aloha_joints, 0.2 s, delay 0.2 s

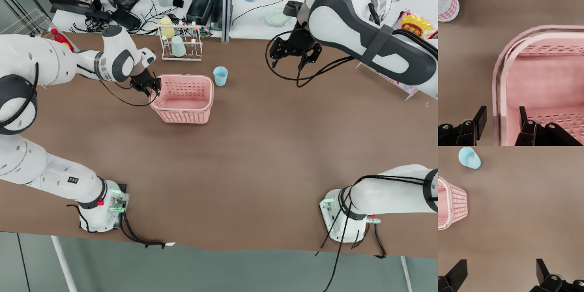R joints 20 -15 14 -110 11 100 33, 378 -200 446, 0 13 -99, 1 -99 -13, 88. L joints -16 -1 -5 -140 -11 142 -12, 455 339 160, 0 -14 -99, 1 -99 14, 45. Camera -179 6 1063, 39 1 -92, 4 -100 0
[-0.273, -0.017, -0.093, -2.441, -0.189, 2.470, -0.217, 0.52, 0.354, -0.259, 0.246, -1.924, 0.190, 1.744, 0.574, 0.99]

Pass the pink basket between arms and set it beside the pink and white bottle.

[-0.263, -0.111, -0.081, -2.409, -0.185, 2.342, -0.213, 1.00, 0.354, -0.259, 0.246, -1.924, 0.190, 1.744, 0.574, 1.00]
